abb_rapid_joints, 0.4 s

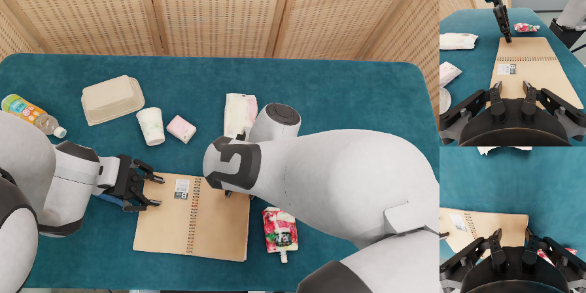R joints 22 15 -3 -145 28 146 -50, 368 -91 23, -26 17 -95, -3 -98 -17, 56. L joints -14 19 16 -148 -77 126 119, 366 136 24, -3 -73 -69, -100 5 -1, 50. Camera 172 -29 865, 37 0 -93, 3 -100 1
T_ROB_R: MoveAbsJ [21.8,15.4,-2.7,-145.1,27.7,146.3,-50.2], vmax, fine, tool0;
T_ROB_R: g_MoveTo 55.7;
T_ROB_L: MoveAbsJ [-14.4,19.3,15.9,-148.2,-76.9,126.3,119.3], vmax, fine, tool0;
T_ROB_L: g_MoveTo 50.3;

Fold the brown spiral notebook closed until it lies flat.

T_ROB_R: MoveAbsJ [23.4,11.6,-3.0,-145.7,25.3,143.6,-45.7], vmax, fine, tool0;
T_ROB_R: g_MoveTo 56.0;
T_ROB_L: MoveAbsJ [-15.0,21.7,15.2,-147.2,-78.3,128.1,120.5], vmax, fine, tool0;
T_ROB_L: g_MoveTo 50.0;
